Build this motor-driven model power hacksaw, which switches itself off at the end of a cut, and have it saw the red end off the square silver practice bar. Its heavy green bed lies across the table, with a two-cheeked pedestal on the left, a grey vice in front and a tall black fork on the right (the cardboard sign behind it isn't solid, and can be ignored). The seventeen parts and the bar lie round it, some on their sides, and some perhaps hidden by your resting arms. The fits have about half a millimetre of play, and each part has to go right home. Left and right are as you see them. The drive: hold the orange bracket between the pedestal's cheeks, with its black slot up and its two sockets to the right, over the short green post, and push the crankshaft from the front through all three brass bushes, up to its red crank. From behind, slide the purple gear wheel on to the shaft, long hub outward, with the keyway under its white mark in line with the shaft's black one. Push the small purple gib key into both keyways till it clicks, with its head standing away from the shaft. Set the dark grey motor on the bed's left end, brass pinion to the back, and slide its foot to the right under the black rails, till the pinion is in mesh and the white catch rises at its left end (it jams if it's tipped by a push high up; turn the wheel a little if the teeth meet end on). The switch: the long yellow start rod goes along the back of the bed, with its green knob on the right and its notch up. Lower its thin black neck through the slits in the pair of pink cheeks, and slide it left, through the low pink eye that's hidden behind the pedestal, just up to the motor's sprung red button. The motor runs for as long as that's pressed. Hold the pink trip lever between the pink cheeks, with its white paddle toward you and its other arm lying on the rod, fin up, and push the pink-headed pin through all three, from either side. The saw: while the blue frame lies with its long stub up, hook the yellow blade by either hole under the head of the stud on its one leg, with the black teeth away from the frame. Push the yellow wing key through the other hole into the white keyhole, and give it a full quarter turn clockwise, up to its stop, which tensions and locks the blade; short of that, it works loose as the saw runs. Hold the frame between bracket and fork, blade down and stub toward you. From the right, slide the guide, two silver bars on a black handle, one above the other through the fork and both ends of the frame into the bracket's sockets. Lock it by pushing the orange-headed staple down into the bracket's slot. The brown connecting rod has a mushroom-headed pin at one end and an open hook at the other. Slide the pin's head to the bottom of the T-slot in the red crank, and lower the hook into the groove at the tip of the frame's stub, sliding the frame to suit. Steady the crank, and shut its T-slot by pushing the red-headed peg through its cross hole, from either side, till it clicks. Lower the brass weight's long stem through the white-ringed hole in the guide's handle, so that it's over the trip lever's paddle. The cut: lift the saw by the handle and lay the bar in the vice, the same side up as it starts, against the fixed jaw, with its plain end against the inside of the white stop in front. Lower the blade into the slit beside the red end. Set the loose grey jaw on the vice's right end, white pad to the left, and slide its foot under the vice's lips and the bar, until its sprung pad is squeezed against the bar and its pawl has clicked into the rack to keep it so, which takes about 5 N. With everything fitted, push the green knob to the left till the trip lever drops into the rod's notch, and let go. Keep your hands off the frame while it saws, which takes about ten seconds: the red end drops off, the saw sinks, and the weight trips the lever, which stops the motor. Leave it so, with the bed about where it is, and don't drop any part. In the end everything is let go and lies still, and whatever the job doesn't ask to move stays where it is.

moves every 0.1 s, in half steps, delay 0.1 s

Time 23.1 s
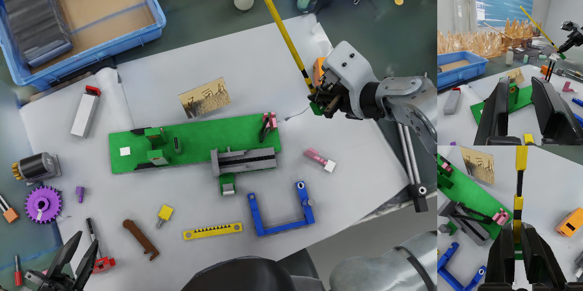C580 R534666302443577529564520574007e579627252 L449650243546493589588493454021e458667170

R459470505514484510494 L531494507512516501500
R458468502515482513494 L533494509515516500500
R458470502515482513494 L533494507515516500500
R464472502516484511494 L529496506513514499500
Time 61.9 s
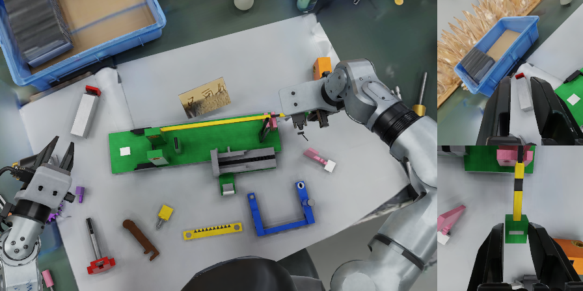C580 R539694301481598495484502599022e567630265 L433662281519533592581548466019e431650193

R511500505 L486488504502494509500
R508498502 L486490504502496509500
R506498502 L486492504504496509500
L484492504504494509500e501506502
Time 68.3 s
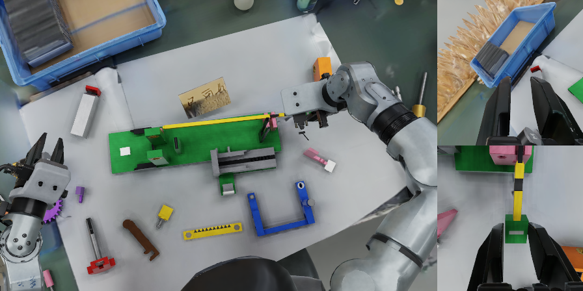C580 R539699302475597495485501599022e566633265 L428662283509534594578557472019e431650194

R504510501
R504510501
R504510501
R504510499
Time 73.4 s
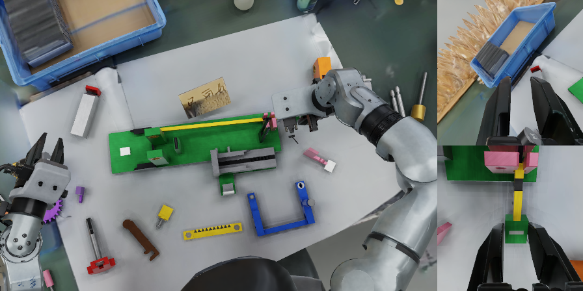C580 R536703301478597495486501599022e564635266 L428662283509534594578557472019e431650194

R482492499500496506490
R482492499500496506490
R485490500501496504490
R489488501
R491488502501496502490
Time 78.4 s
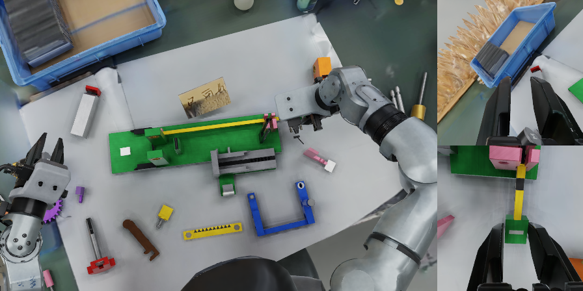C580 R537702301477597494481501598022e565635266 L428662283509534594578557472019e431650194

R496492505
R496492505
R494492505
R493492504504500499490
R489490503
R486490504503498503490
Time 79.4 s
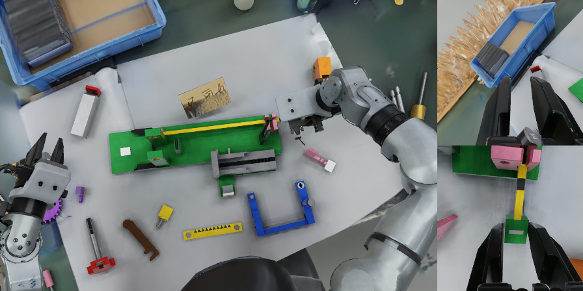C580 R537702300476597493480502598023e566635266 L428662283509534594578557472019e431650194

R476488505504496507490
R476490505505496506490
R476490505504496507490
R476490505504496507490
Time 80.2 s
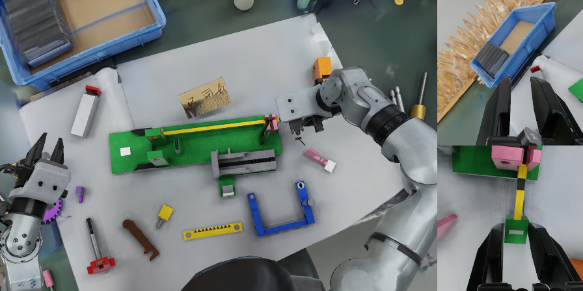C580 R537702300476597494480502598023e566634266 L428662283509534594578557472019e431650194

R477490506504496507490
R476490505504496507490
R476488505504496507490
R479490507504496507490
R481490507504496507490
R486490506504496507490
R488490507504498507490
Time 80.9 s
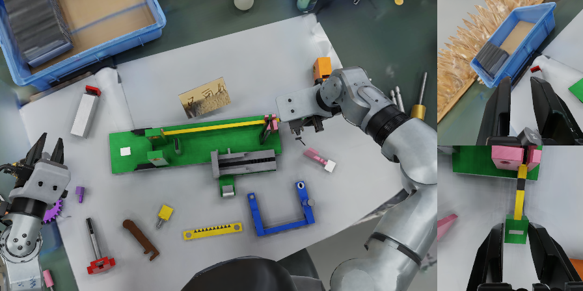C580 R537702300476597493480502598023e566635266 L428662283509534594578557472019e431650194

R488490507504498507490
R490490507503498505490
R494490507503500505490
R498490508503500505490
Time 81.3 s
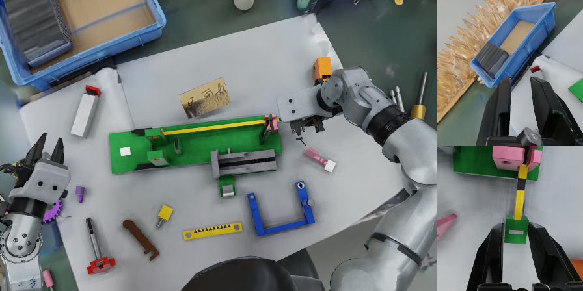C580 R537702300475597493479501598023e566635266 L428662283509534594578557472019e431650194

R500490508503500505490
R500490508
R500490508
R500490508
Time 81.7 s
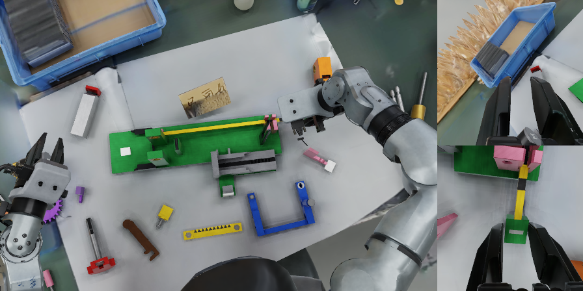C580 R537702300474596493478501597023e566635265 L428662283509534594578557472019e431650194

R497490510
R497490510
R499490510
R497492510
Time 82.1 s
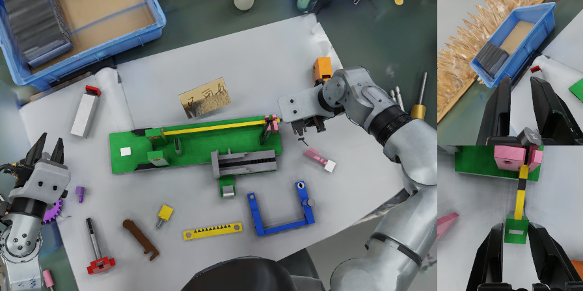C580 R537702300474596493478501597023e566635265 L428662283509534594578557472019e431650194

R497492510
R491496508
R490500505
R490500505
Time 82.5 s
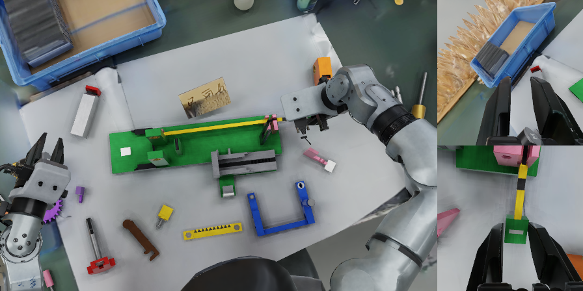C580 R539700300474596493479502598023e567634265 L428662283509534594578557472019e431650194

R488500505
R488502505
R488502505
R488502505
R488502505
R488502505
R488502505
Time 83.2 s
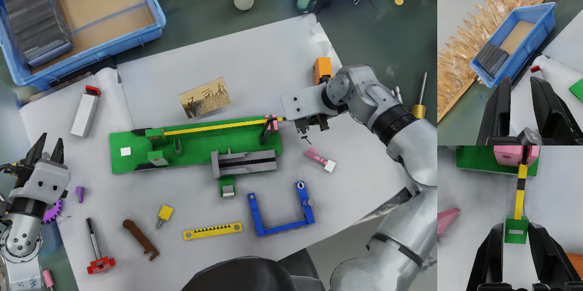C580 R539700300474596493479501598023e567634265 L428662283509534594578557472019e431650194

R490502505
R493500502
R493500502
R493500502
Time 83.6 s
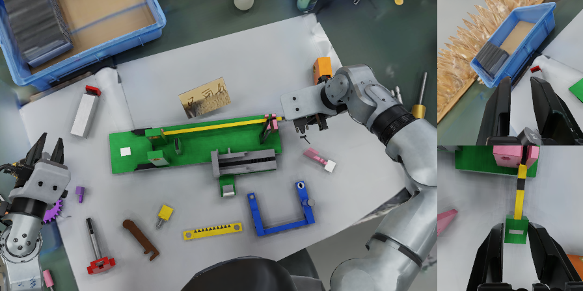C580 R538700301474596494479501598023e566634265 L428662283509534594578557472019e431650194

R493500502
R491502504
R488502505502502501490
R486502504
R483502501
R484502499
R482502497499496504490
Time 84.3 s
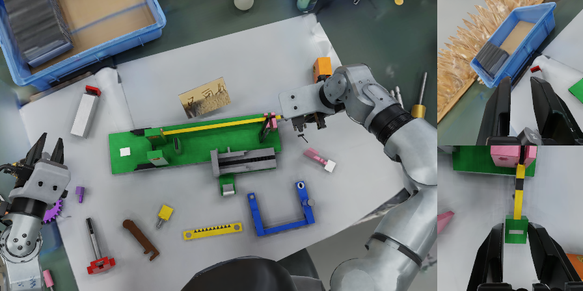C580 R538700302475597496481500598022e566634266 L428662283509534594578557472019e431650194

R480502496498496506490
R476502495498494506490
R475502493498494506490
R473502492498494506490
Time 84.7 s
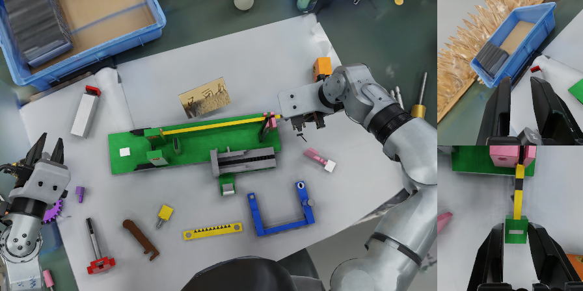C580 R537700302475597496481499598022e566634266 L428662283509534594578557472019e431650194

R473500492498494506490
R476500491498494506490
R477500491498494506490
R477500491498494506490
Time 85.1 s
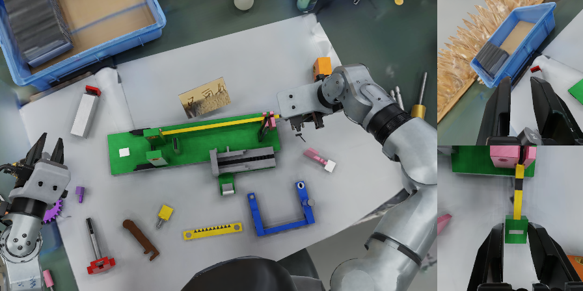C580 R537701302475597496481499598022e566634266 L428662283509534594578557472019e431650194

R477500491498494506490
R477500491496494505490
R477500491496494505490
R479500492496494505490
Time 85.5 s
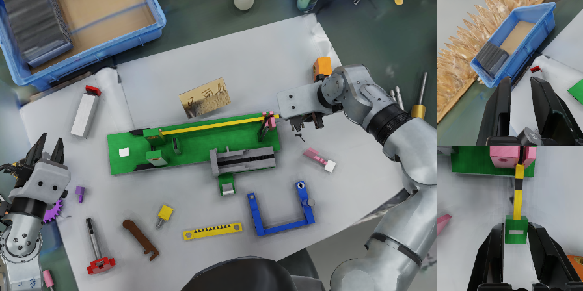C580 R537700302475597497481498598022e566634266 L428662283509534594578557472019e431650194

R477500491496494505490
R477502491496494505490
R482502491496494507490
R484504491496494507490
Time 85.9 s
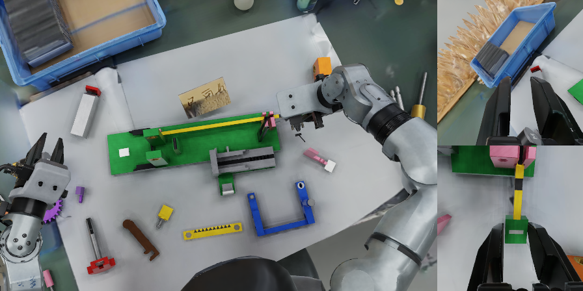C580 R537700302475597496481499598022e566634266 L428662283509534594578557472019e431650194

R488504492495494509490
R490504491493494509490
R492504491493494509490
R492504491494494507490
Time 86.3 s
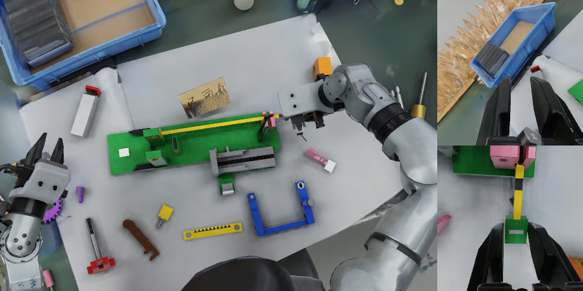C580 R537701302472596495481500598022e566635266 L428662283509534594578557472019e431650194

R495506490494494507490
R496506491494496507490
R499508489494496507490
R501508490492496506490
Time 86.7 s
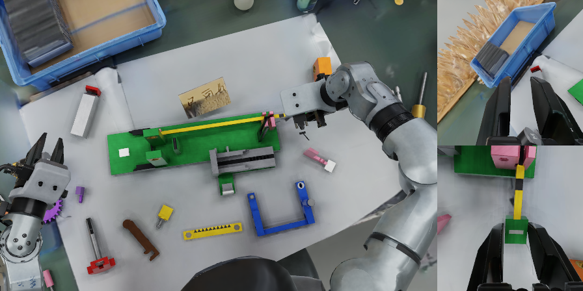C580 R537701302469595494480500598022e565636266 L428662283509534594578557472019e431650194

R503508490492498506490
R505508491493498504490
R503506490495498503490
R501506490
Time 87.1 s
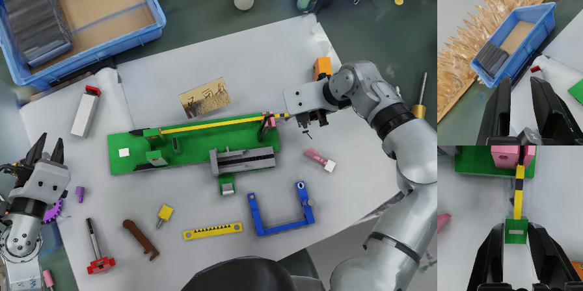C580 R537701303466594492479501598022e565637266 L428662283509534594578557472019e431650194

R501506488
R503506488
R503506490
R503508490
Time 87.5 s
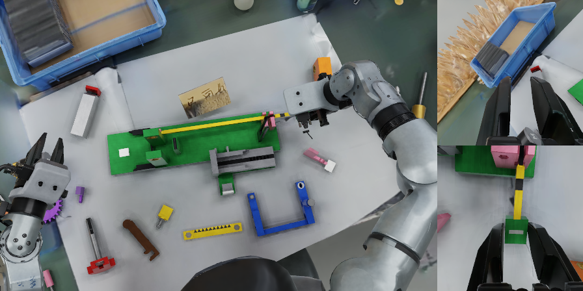C580 R537701303466594492479501598022e565637266 L428662283509534594578557472019e431650194

R501508488
R501508488
R501508488
R503506490
R501508490
R501508488
R501506488
R501508488
R501508490
R503508490
R501508488494498498490
R501508488494498498490
R501508488
R501508490
R501508490
R501508490
R501506490
R501506490
R501508490
R501508490 L499500502503500497500e500504500
R501506490 L503496505505496491500e501508502
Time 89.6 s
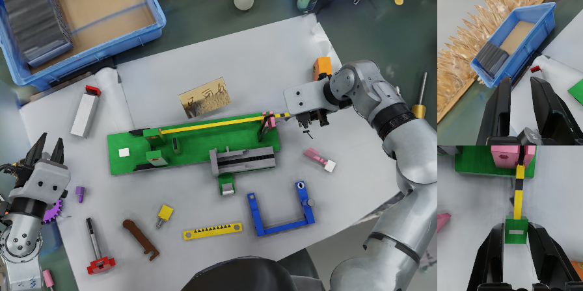C580 R537701303466594492479501598022e565637266 L428662283509533594578557473019e431651194

R501506490 L507494510510490480500e505516506
R501508490 L516494517511484468500e505524510
R501508490 L524494519512482458500e508530515
R501506490 L532498520510480451500e509536519
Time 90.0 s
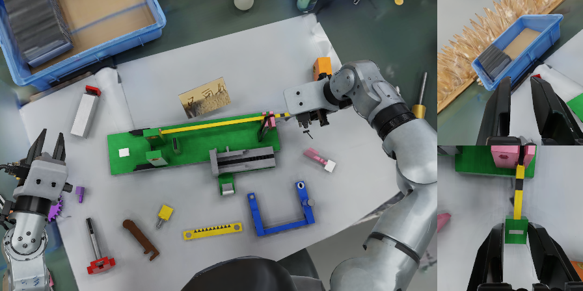C580 R537701303466594492479501598022e565637266 L429661285506526596586548482019e432653195

R501506490 L543506518505482447500e512538522
R501508490 L557512519501484446500e516540530
R501506490 L575520515495490446500e519542535
R501506490 L593524510488498449500e522542538
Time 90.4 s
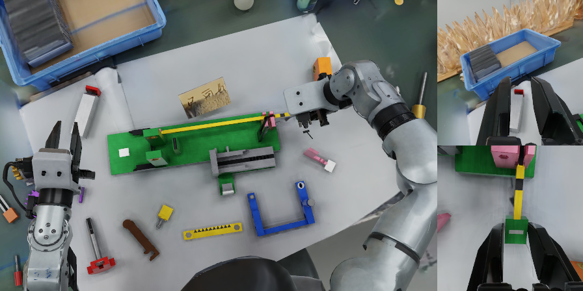C580 R537701303466594492479501598022e565637266 L436660289501520598598518495019e434660199

R501508490 L611524505482506453500e525538543
R501506490 L624522496479512463500e527534545
R501506490 L634518484479520473500e530532548
R501508490 L636510475480528482500e532528547
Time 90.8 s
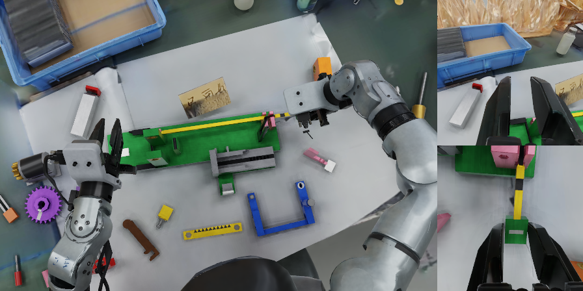C580 R537701303466594492479501598022e565637266 L454663290509527596599491494019e439667207

R503506490 L632502467484532491500e532522547
R501506490 L622498460489534501500e531518544
R501506490 L610496457494534507500e530514540
R503506490 L595492459499532510500e527510535
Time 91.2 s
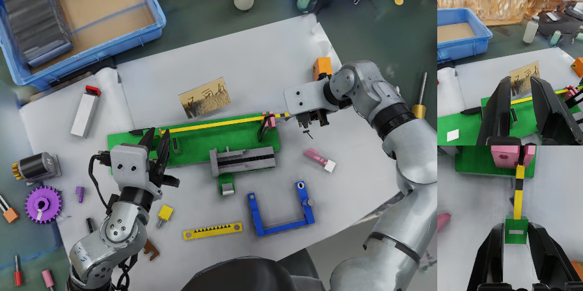C580 R537701303466594492479501598022e565637266 L477661284527533591596485477019e445671216

R503506490 L577492464501528511500e523506529
R501506490 L559494469502524509500e518504524
R501506490 L542498479500518506500e512502516
R503508490 L527500487501512504500e508502509
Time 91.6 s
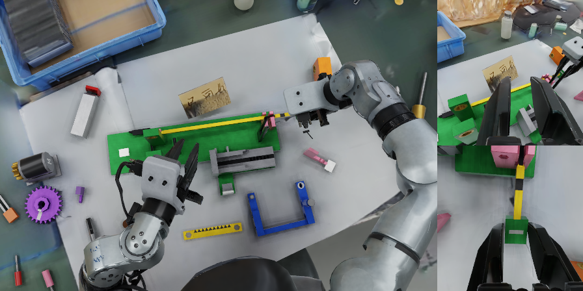C580 R537701303466594492479501598022e565637266 L485660280535533588594489466019e448672220

R503506490 L517500492499506502500
R503506490 L514502496
R501506490 L514502496
R501506490 L513500498
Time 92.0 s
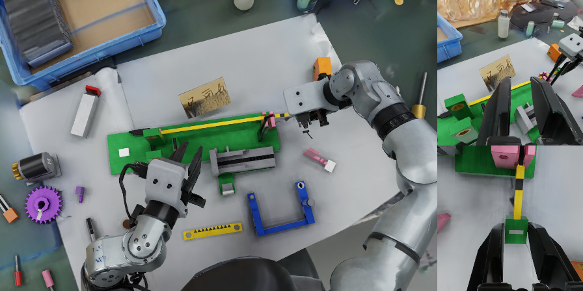C580 R537701303466594492479501598022e565637266 L486660279536534587593491465019e448672221

R501506490 L513500498
R503506490 L513500498
R503506490 L514500496501506498500
R503506490 L513500498501506498500
R501506490 L511500497
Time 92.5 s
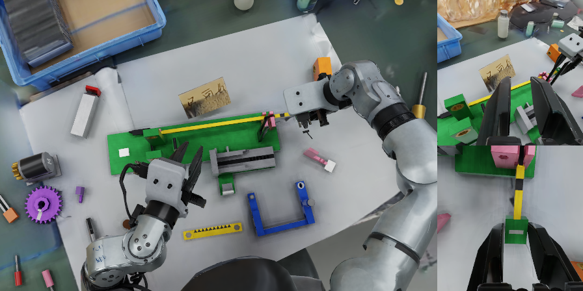C580 R537701303466594492479501598022e565637266 L487660279537533587593490464019e449672221

R501506490 L509502498
R501506490 L509502498
R503506490 L509502498
R503506490 L509500498
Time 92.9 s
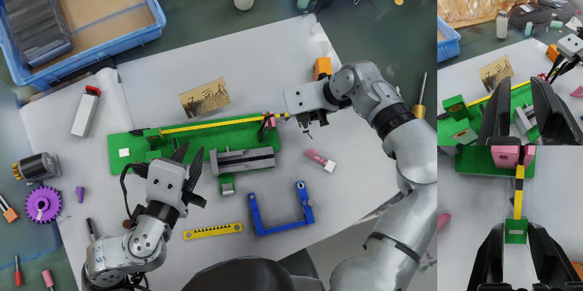C580 R537701303466594492479501598022e565637266 L487660279537533587593490464019e449673220

R501506490 L509500498
R503506490 L509502496
R503506490 L509502498
R503506490 L509500498
R503506490 L509500498
R503506490 L509500496
R503506490 L509500498
R503506490 L509500496
R502506492 L509500496
R502506492 L509500496
R502506492 L511502497
R501506490 L511502497
R501506490 L509504498e499500502
R502506492 L508514502496500499500e497498497
R502506492 L504524507492496498500e493498490
R502504492 L503536511490492497500e488498484
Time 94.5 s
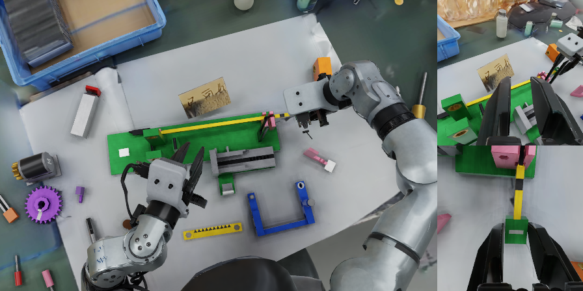C580 R537701302466594492479501598022e565637266 L487661279537534587593490465019e448673220

R502504492 L501548513490490497500e484496477
R502504492 L501556513492488498500e482496470
R502506492 L502558509496490499500e480494467
R502504492 L503558503500494500500e480492467
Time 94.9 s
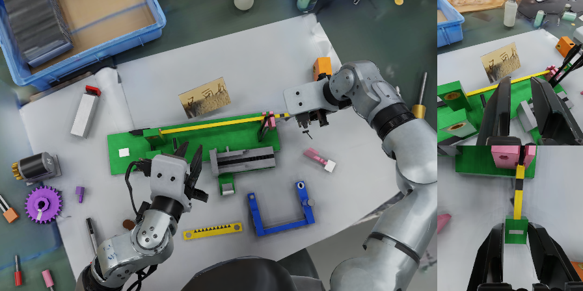C580 R537701302466594492479501598022e565637266 L486669281530539587595487472019e445672215

R502504492 L506556495504496501500e481490465
R502504492 L510550488506502502500e482488468
R502504494 L516544480508506502500e484488468
R502504494 L518538474510510503500e487488471
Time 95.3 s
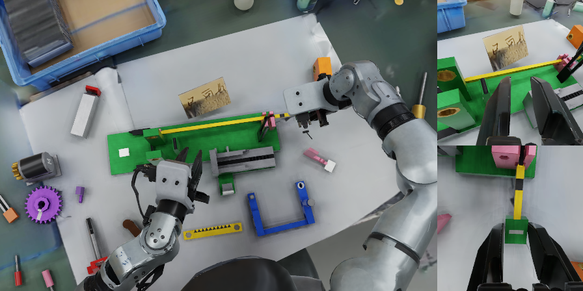C580 R537701302466594492479501598022e565637266 L485680280527539588596489475019e441669208

R502504494 L520530473510512503500e488490476
R502504494 L522520475508512500500e493492481
R502504494 L520510481506510500500e497496489
R502504494 L514504487502506499500e499498496
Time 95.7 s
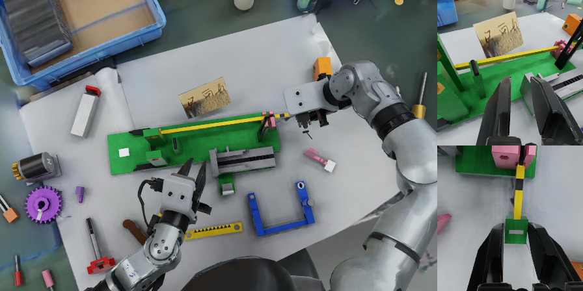C580 R537701302466594492479501598022e565637266 L487685276531536588595492470019e439667204

R502504494 L508500494
R502504494 L507500496
R502504494 L507500496
R502504494 L507500496
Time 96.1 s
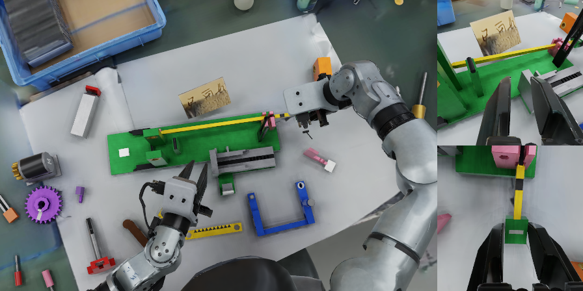C580 R537701302466594491479501598022e565637266 L488686275532536588595492469019e439667204

R502504494 L507500498
R502504494 L507500498
R502504494 L507500498
R502504494 L507498496
R502504494 L507498496
R502504494 L507498498
R502504494 L505498497
R502504494 L505498497
R502504494 L505498497
R502504494 L505498497
R502504494 L505498497
R502504494 L505498497
R502504494 L504498499
R502504494
R502504494
R502504494
R502504494
R502504494
R502504494
R502504494
R502504494
R504504493495500494490
R505504491495500490490
R507504490492500485490
R509504490492500483490
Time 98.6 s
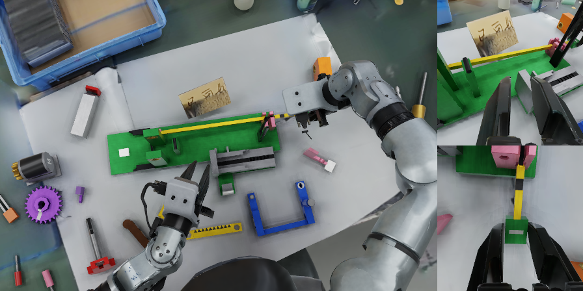C580 R537701302468594490479503598022e565637266 L489685275533535588594492468019e439667204

R509504492496500486490
R507504491496498491490
R506504493497498495490
R506502495
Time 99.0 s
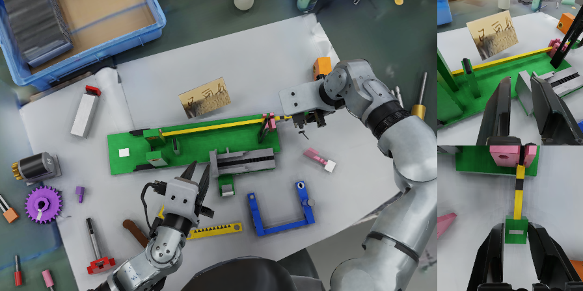C580 R537701301472595489480506598022e564636267 L489685275533535588594492468019e439667204

R506502495
R506502495
R506502495
R506502495
R506502495
R506502493
R506502493
R500500500500500500490
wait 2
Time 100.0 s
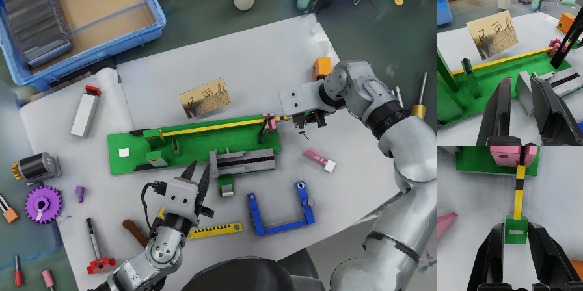C580 R537701301473595489480506598022e564636267 L489685275533535588594492468019e439667204

hold
R501500502502502499490
R502500501504504499490
R502498501507506498490
R504498501507506498490
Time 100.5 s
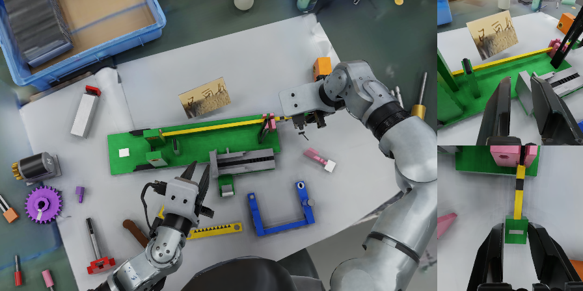C580 R537701301473596490480505598022e565636266 L489685275533535588594492468019e439667204

R506498502507508498490
R505498504507508498490
R505498504505506497490
R505500504502506499490
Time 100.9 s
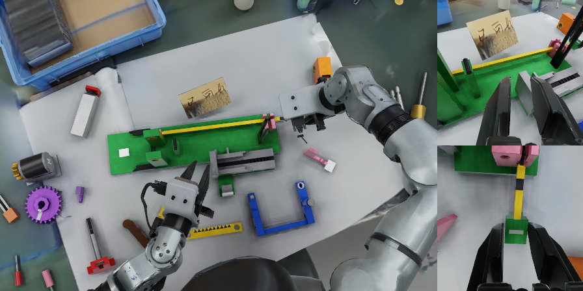C580 R537701301473596494483502598022e566635265 L489685275533535588594492468019e439667204

R505498504
R505498506
R505498506
R505498506
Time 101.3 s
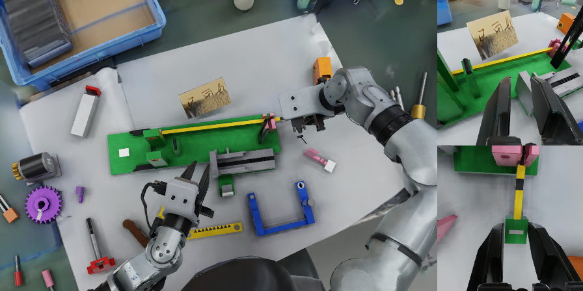C580 R538701301473596494483502599022e566635265 L489685275533535588594492468019e439667204

R505498504
R505498504
R505498506
R505498506
R505498506
R503498503
R503500503
R503498503
R505498506
R505498506
R505498506
R503498505
R503498503
R503498503
R503498505
R505500506
R505498506
R503498505
R503500503
R503498505496498499490
R503498505490496497490
R503498505493496496490
R503498505
